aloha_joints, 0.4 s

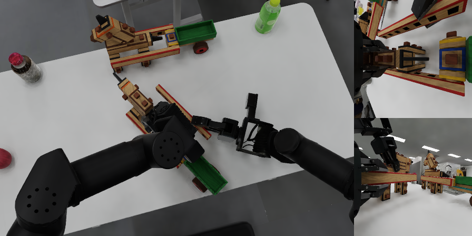R joints -34 -34 70 -58 -122 23 41, 481 -73 85, 49 87 -1, 4 -4 -100, 31. L joints -78 16 -113 -86 -35 25 -73, 523 52 121, 43 26 -86, -50 86 0, 31. Camera 239 46 1045, 27 -7 -96, -25 -97 0
[-1.354, 0.286, -1.964, -1.495, -0.611, 0.440, -1.267, 0.29, -0.586, -0.586, 1.228, -1.020, -2.125, 0.406, 0.722, 0.29]

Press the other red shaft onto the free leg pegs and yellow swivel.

[-1.354, 0.286, -1.964, -1.495, -0.611, 0.440, -1.267, 0.00, -0.581, -0.548, 1.232, -0.980, -2.147, 0.427, 0.734, 0.00]
